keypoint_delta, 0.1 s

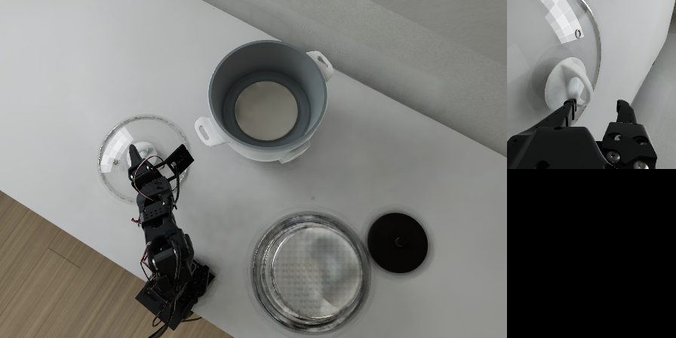R -227 826 229, -35 56 75, -38 -82 43, 36. Camera 891, 0 97 24, 100 0 0

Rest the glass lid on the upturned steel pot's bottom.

R497504508498496502501504497
